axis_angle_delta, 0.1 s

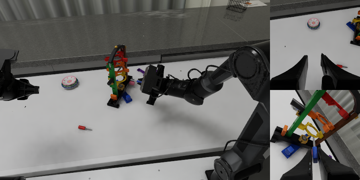R 343 -86 121, 68 64 -36, 68 -37 63, 7. L 241 263 226, 70 -6 -71, -13 -99 -5, 25. Camera -172 -31 582, 72 -4 -70, -9 -99 -4

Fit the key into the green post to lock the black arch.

right position: -0.4 0.5 1.2; rotation: -0.47 -0.88 0.09 10.8; gripper: 0.0
left position: 0.1 -0.2 0.1; rotation: -0.83 0.43 -0.37 0.2; gripper: 2.5
